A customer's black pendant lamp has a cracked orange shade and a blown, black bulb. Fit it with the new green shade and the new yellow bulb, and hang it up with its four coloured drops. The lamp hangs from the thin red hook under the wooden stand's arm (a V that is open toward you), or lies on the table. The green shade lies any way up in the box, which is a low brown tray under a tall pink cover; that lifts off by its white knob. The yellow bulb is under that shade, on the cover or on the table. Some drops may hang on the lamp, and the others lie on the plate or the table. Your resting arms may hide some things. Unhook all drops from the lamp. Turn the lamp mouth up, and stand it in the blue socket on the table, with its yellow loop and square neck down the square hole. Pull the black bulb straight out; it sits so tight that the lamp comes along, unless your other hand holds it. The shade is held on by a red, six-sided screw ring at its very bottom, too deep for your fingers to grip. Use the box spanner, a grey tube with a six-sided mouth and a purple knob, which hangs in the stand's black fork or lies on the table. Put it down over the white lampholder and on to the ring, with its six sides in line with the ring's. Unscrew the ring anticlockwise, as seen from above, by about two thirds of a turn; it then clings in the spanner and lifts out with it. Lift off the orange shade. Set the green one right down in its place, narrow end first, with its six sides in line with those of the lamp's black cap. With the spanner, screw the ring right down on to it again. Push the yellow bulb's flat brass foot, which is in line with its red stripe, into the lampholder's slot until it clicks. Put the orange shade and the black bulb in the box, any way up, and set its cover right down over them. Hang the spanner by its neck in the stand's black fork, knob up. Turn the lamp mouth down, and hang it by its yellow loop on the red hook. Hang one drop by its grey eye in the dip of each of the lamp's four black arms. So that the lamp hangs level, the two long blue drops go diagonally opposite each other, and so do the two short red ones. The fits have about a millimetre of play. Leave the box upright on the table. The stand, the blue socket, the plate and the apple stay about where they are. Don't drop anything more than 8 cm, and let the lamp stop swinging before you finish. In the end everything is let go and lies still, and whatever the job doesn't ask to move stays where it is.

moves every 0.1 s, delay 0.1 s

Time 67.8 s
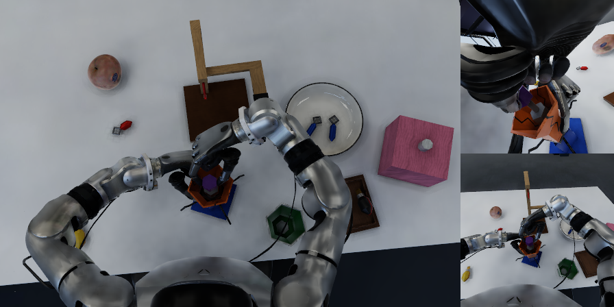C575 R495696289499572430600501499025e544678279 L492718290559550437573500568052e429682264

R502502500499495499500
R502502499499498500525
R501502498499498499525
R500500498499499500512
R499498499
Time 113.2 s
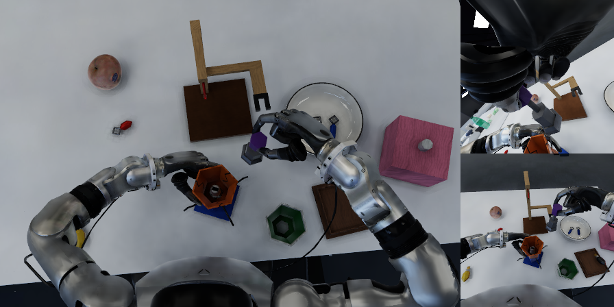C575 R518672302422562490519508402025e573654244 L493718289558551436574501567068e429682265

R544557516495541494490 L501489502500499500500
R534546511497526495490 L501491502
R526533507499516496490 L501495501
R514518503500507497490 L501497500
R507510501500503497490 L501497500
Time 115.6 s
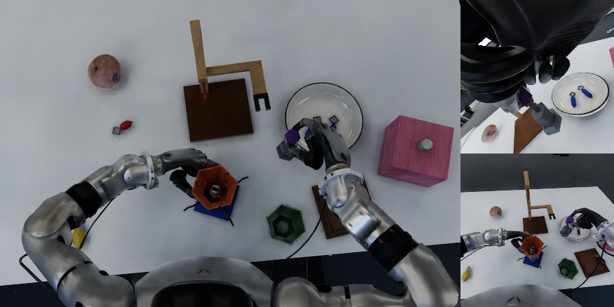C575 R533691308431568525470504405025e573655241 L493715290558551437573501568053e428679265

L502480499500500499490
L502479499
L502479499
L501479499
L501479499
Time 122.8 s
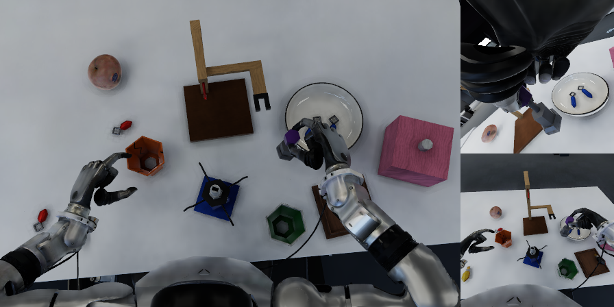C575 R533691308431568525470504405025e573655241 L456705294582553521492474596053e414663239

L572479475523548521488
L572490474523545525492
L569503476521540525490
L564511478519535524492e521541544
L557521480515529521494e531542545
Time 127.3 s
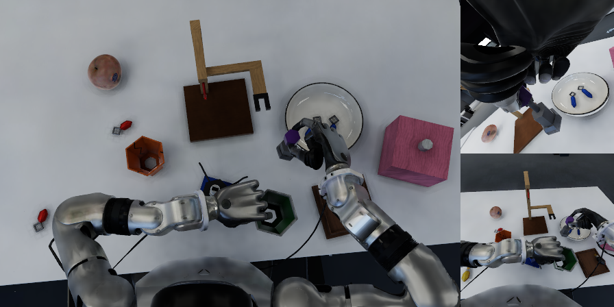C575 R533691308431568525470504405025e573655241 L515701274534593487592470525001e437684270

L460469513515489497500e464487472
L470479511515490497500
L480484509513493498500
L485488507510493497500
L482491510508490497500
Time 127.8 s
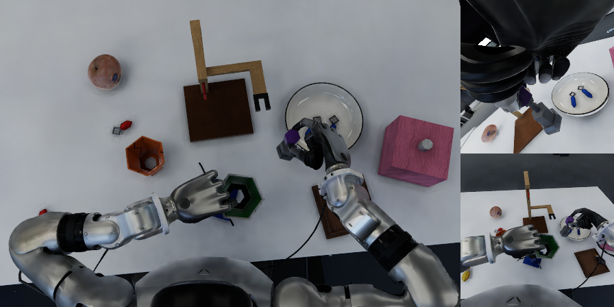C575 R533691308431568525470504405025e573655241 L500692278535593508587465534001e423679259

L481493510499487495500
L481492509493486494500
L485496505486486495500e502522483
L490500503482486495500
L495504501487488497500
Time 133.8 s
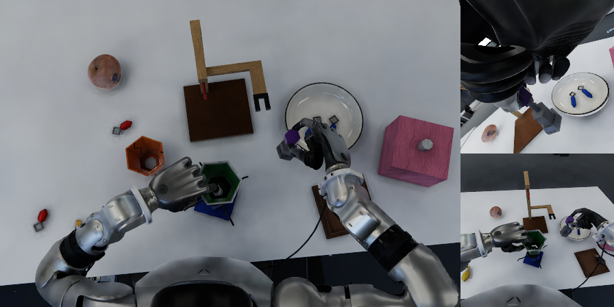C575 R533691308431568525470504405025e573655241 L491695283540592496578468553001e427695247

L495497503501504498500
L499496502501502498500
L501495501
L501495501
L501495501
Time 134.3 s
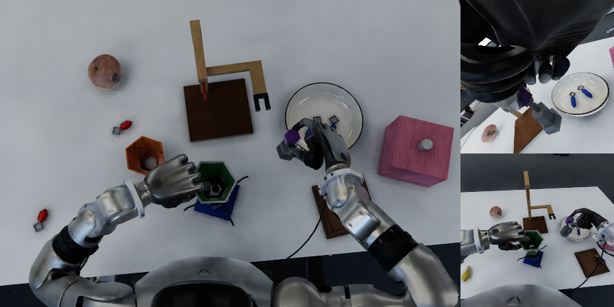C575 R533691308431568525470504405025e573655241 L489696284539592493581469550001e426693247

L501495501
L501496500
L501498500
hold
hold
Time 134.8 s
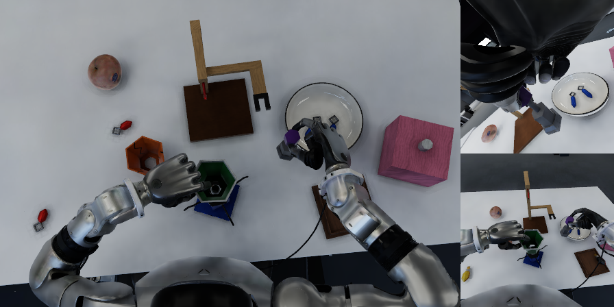C575 R533691308431568525470504405025e573655241 L489695284541591494580467550001e426693248

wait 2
L502501500499501501500
L504503501498502503500
L503508500498500502500
L500513500497497501500
L499515500498495501500
L500514500500496501500
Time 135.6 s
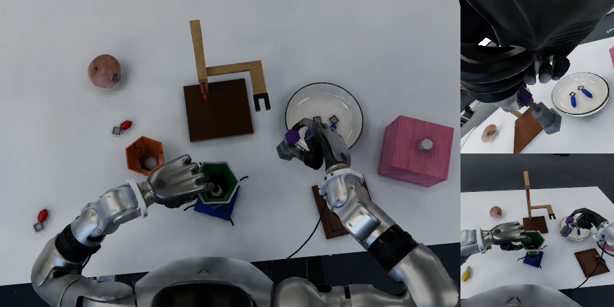C575 R533691308431568525470504405025e573655241 L490697284539592492581469549001e426694248

L500513500500496500500
L501512499500496500500
L501508499
L501504499
hold
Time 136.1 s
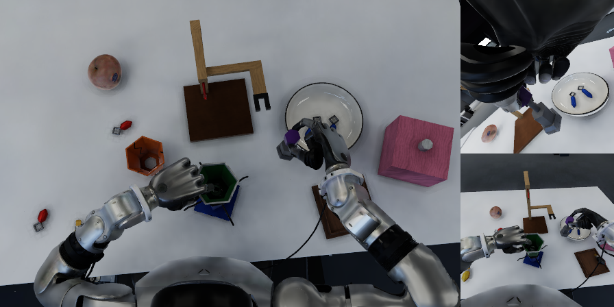C575 R533691308431568525470504405025e573655241 L490702284539592495578470555001e427696245

hold
hold
hold
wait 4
L500501499502499500500
L500502498503498499500
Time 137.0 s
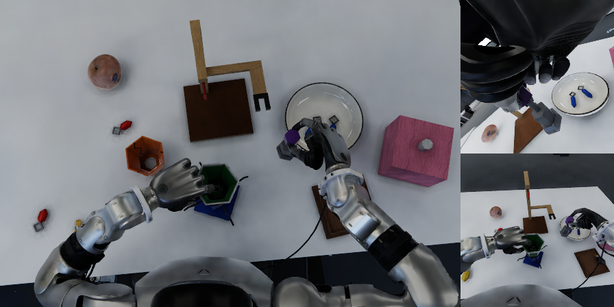C575 R533691308431568525470504405025e573655241 L490702284539592494578470555001e427696244

L501502498502497499500
L501503499501496500500
L501503499501495500500
L500504499501495500500
L500505499500495500500
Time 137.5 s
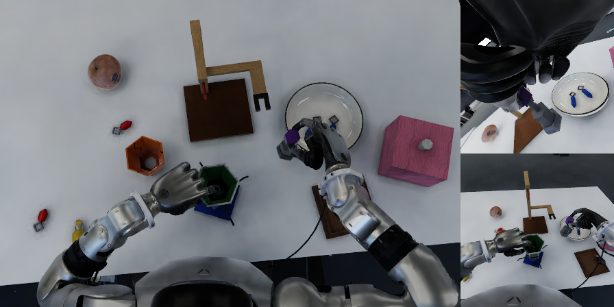C575 R533691308431568525470504405025e573655241 L491703283541591499574467558001e428698241

L500507499499494501500
L500505499499496501500
L500503499
Le503503498
Le503503498
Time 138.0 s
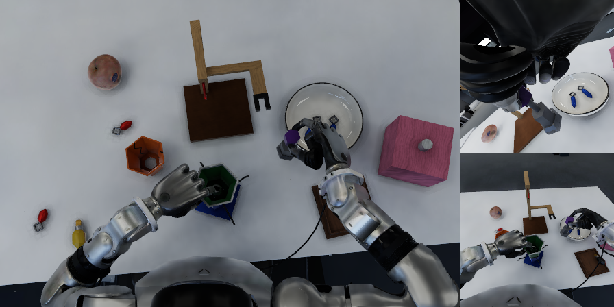C575 R533691308431568525470504405025e573655241 L491704283541591501571467563001e429699239

hold
hold
hold
hold
L500501499502500500500
L501502499503499499500
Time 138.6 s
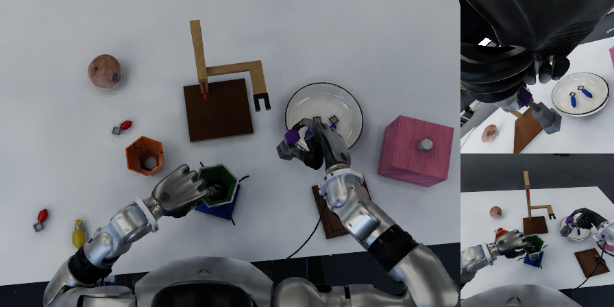C575 R533691308431568525470504405025e573655241 L491705283540591502571468563001e430700238

L501502499503498499500
L501502499502498499500
L502503498
L503503498501499499500
L503503498
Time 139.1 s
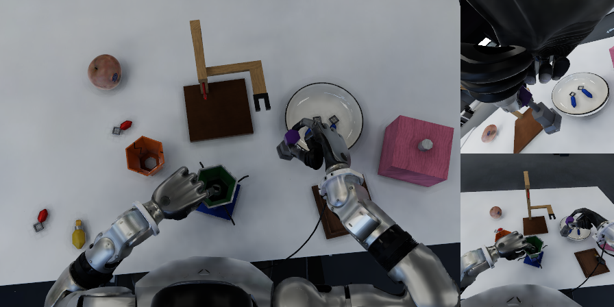C575 R533691308431568525470504405025e573655241 L491706282541591505569465564001e430701236

L502504499
L501503500500502500500
L500502500499503500500e503502501
Le503502500
L499502500
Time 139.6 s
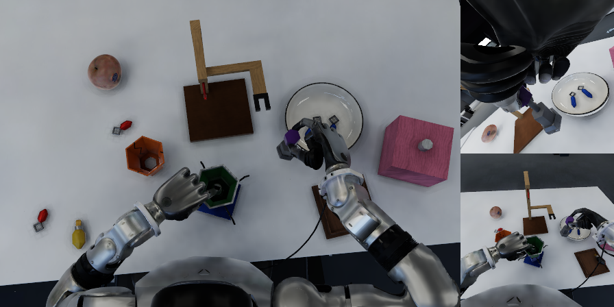C575 R533691308431568525470504405025e573655241 L491706282541591506570464562001e431701235

hold
hold
hold
hold
hold
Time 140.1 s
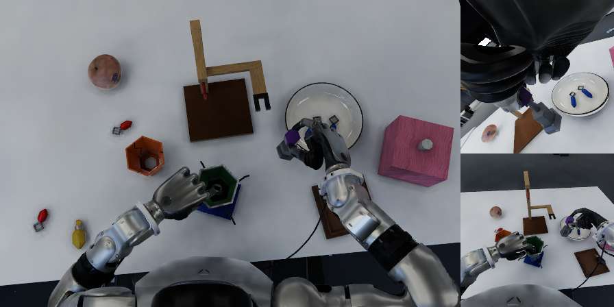C575 R533691308431568525470504405025e573655241 L491706282541591506570464562001e431702235

L500501500499500500525
L500501500500500500525
L500500500500500500515
hold
hold
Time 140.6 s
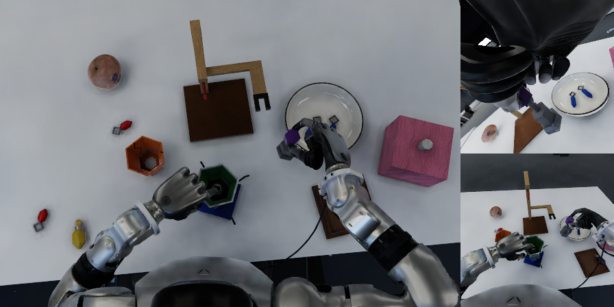C575 R533691308431568525470504405025e573655241 L491707282541591505570465563021e431702235

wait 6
L497490499
L493481498
L490477499499501499500
L489479501497501499500
L485483509494501497506
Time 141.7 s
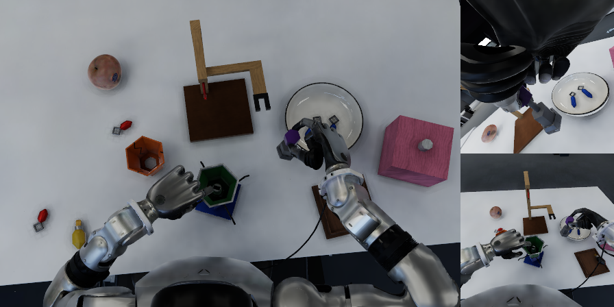C575 R533691308431568525470504405025e573655241 L489702282540591504571466562021e429700237

L482486516492501496506
L479491527491499494516
L479494533491498492515
L484501537489497489521
L490507538488497487516
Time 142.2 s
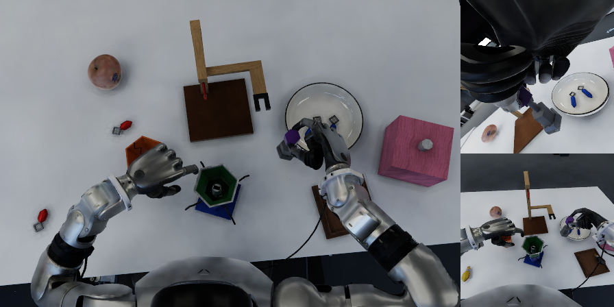C575 R533691308431568525470504405025e573655241 L481697291547588494569467565040e426695244

L502517529477502487522
L511526519468507489517
L516529504463510492512
L516530493462510494507
L514525487469507496500
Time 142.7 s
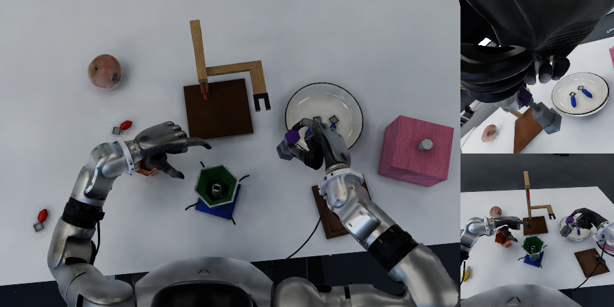C575 R533691308431568525470504405025e573655241 L485705300558570459570483570067e432695256

L513520486476504496500
L510515487485501497500
L509513488489500497500
L505507494495499498500
L502501499
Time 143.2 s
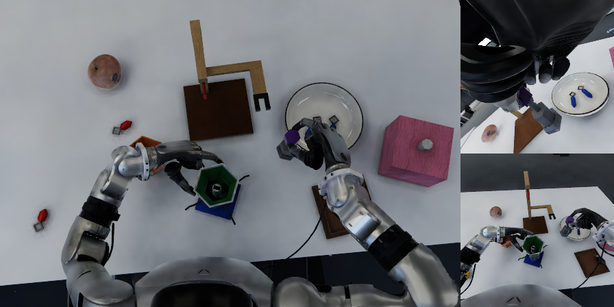C575 R533691308431568525470504405025e573655241 L491714294558551437573501568068e437698257

L500498502
L500498502
L499497502
L499497502
L500497502
L500498502
L500498502
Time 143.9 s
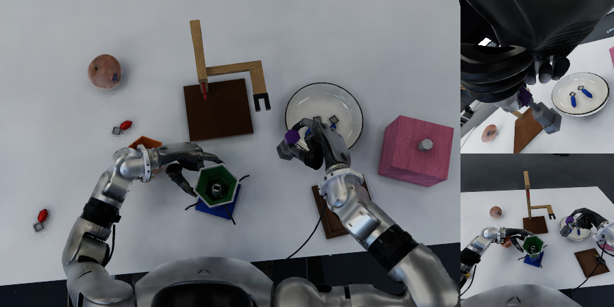C575 R533691308431568525470504405025e573655241 L491715293559550437573501569068e437699256

L500498501
hold
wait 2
L505504495
L509509490
L511512487
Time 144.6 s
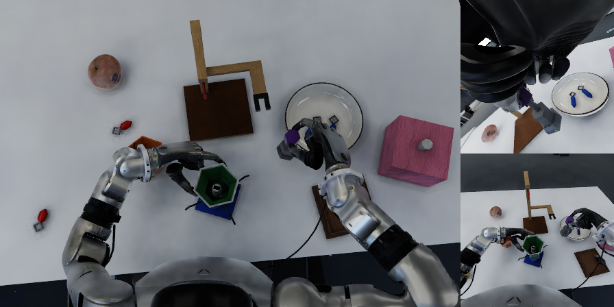C575 R533691308431568525470504405025e573655241 L492715293560550438572499569068e437699256

L510511487
L507507492
L504505495
L502503498499501501473
L501503498499501501473
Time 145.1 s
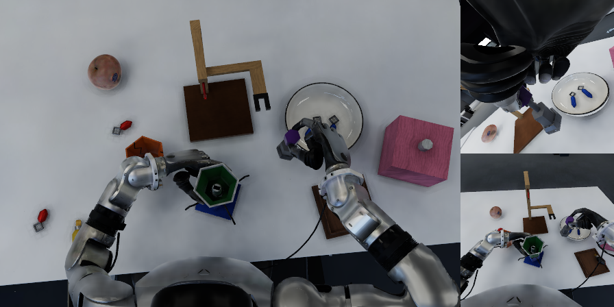C575 R533691308431568525470504405025e573655241 L495717290560550438572499569068e438701253

L501503498499501501489
L501503498499500501494
L500502498499500501494
L500502499499500501494
L500502499499500500504
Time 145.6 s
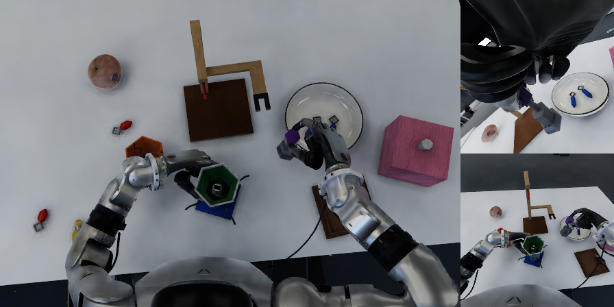C575 R533691308431568525470504405025e573655241 L495717290560550437573500569052e438701254

L500502498
L500502499
L499502499
L499502499
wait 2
R492489495500495500490
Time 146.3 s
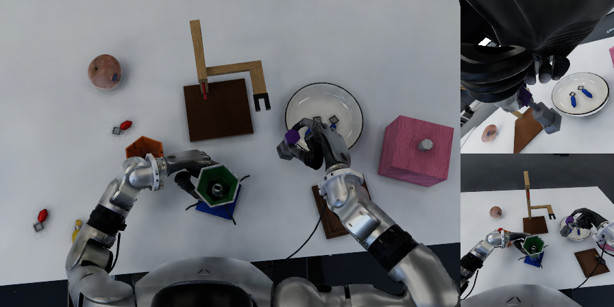C575 R533691308431568525470504405025e573655241 L495717290560550438572499569052e438701253

R484479490500489500490
R470463484501474501490
R458454479500462501490
R451453479502453500490
R449459479503449499490
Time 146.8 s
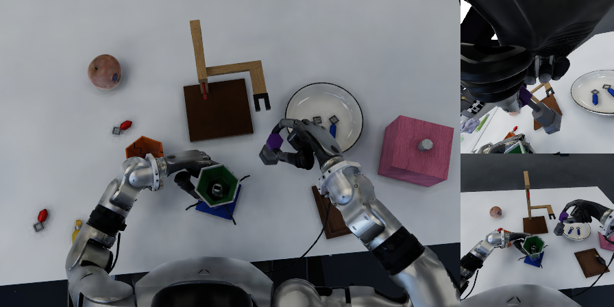C575 R522678302425567499504503400025e573654241 L495717290560550438572499569052e438701253

R449475477501448499490
R452484477501450500490
R463502479500460501490
R475513482501470502490
R489520489501481501490
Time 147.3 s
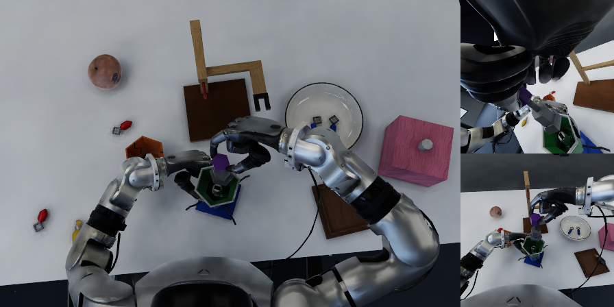C575 R500672291446566448571503429025e568655259 L495717290560550437572499569052e438701253

R496522494501487500490e496518512
R500513499501494500490e499514506
R500502501502497501490
R499494501503499501490
R499496500
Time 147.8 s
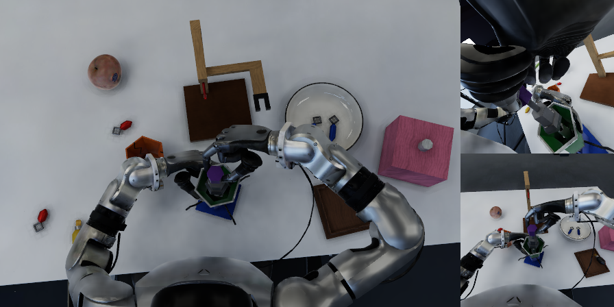C575 R498679289454566440581503441025e566661264 L495717290560550437572499569052e438701253

R499497500
R499497500
R500498499
R500498499
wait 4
R501505500499502501490
R502512499498503501490
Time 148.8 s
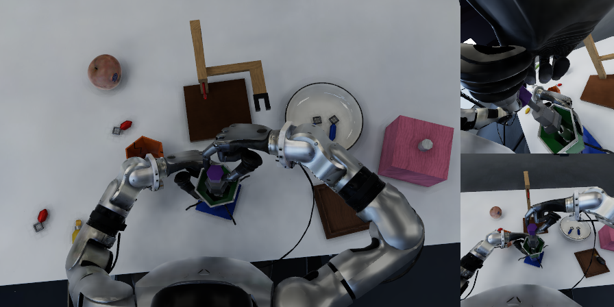C575 R498679289453566441580504441025e566661264 L495717290560550437572499569052e438701253

R501519500498503500490
R500523500
R500524500
R499524499
R499522500
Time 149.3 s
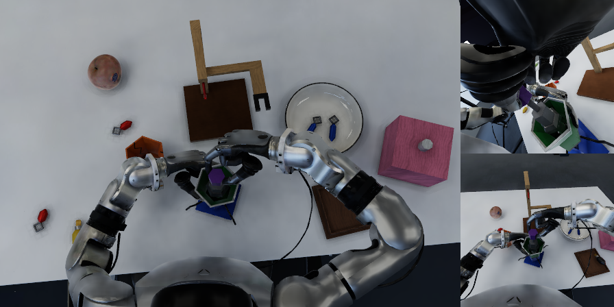C575 R499686289451564441579503438025e566663263 L495717290560550437572499569052e438701253

R500521500
R500517500
R499513499
R499510499
R500509498
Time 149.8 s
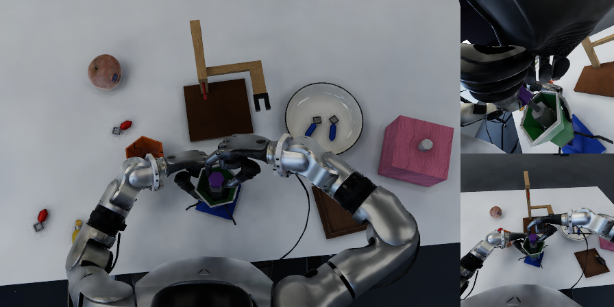C575 R498692289451565441579503438025e566666264 L495717290560550437572499569052e438701253

R501509499
R501509499
R500507500
R499505499
R499504499
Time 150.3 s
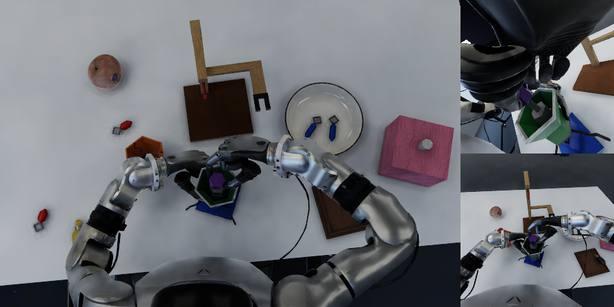C575 R499694289451565441579503439025e566667264 L495717290560550437572499569052e438701253

R499504499
R499504499
R499504499
R500503499
R500502500
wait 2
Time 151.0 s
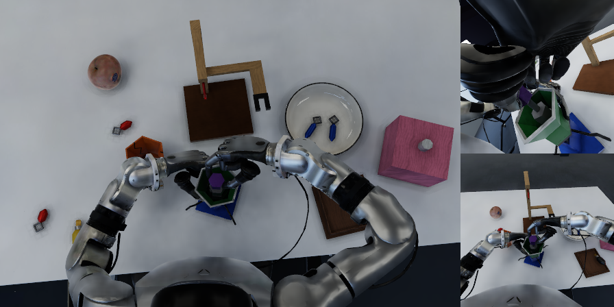C575 R498695289451565441579503439025e566667264 L495717290560550437572499569052e438701253

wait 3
R501502499500508500490
R502503499500516500490
R502504499500524499490
R502504498500527498490
R501503499499527499490
R500503500498525500490
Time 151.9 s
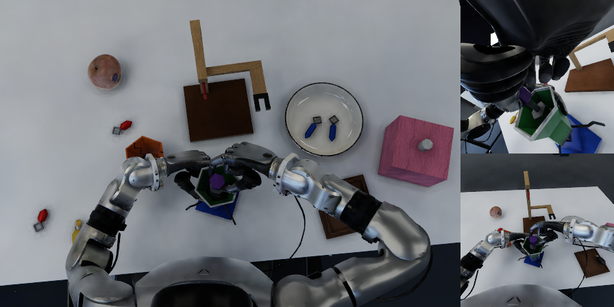C575 R499695288437565458559505420025e570665258 L495717290560550437572499569052e438701253

R500503501498516500490
R501503501499508499490
R502502501499503499524
R502502501500502499524
R502501501500501499513
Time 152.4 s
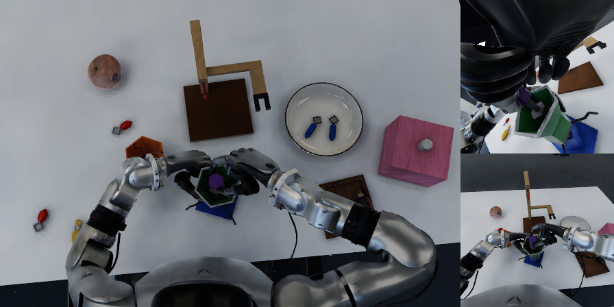C575 R498696289431565469544504410034e571664256 L495717290560550437572499569052e438701253

hold
hold
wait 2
R502500499502485494500
R504501499504469487500
R503500504506455490500
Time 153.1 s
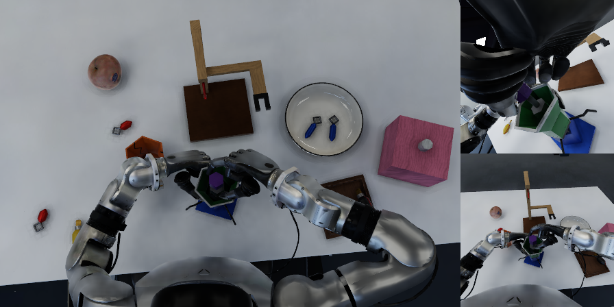C575 R499696287437567461554501416041e569664258 L495717290560550437572499569052e438701253

R502500505505448495500
R501499507505445499500
R502498508506445500500e444527547
R503494507502451501500e437523539
R503490506498458503500
